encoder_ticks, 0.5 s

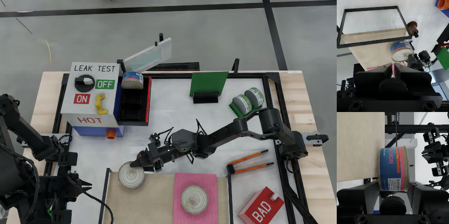R joints 4 127 68 59 -18 91, -89 125 166, -37 93 0, 1 0 100, 43. L joints -58 81 85 -83 -35 -50, -171 243 272, 16 -57 -81, 98 -3 21, 0. Camera -304 9 1034, 43 0 -90, -1 -100 -1
2095,3495,2821,2723,1839,3081,43,1388,2967,3021,1105,1653,1484,0

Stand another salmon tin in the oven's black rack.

2081,3419,2842,2609,1830,3049,0,1388,2967,3021,1105,1653,1484,0
